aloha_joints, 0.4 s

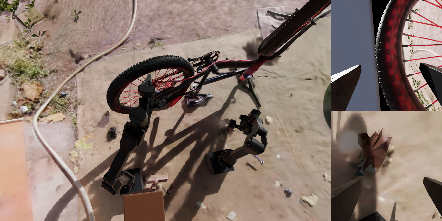R joints -46 100 49 -40 0 -13, 183 -502 93, 0 0 -100, -55 -83 0, 86. L joints -42 87 108 -17 -23 98, 375 67 648, 95 -32 6, 9 8 -99, 86. Camera 20 64 1237, 34 -6 -94, -19 -98 0
[-0.731, 1.522, 1.884, -0.293, -0.408, 1.708, 1.00, -0.807, 1.745, 0.861, -0.691, 0.004, -0.218, 0.99]

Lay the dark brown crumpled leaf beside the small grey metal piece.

[-0.731, 1.522, 1.884, -0.293, -0.409, 1.708, 1.00, -0.655, 1.879, 0.884, -0.582, 0.000, 0.171, 1.00]
